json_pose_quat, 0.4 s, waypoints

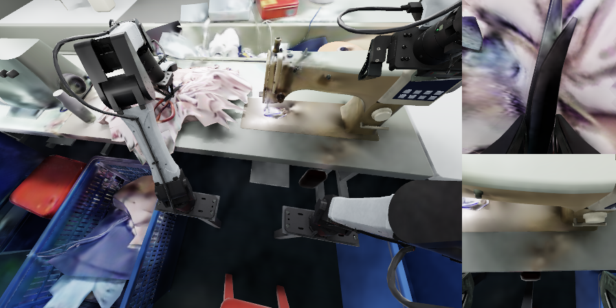R 273 -256 311, 48 -2 -88, 0 -100 2, 98. L 412 391 91, 12 -5 -99, -12 -99 4, 24. Camera -87 2 556, 46 15 -87, 17 -98 -7
{"right": {"position": [0.273, -0.256, 0.311], "rotation": [0.010, 0.969, 0.001, 0.248], "gripper": 0.098}, "left": {"position": [0.412, 0.391, 0.091], "rotation": [0.023, 0.996, -0.057, 0.062], "gripper": 0.024}}

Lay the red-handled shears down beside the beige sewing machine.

{"left": {"position": [0.417, 0.396, 0.138], "rotation": [0.006, 0.995, -0.053, 0.085], "gripper": 0.000}}
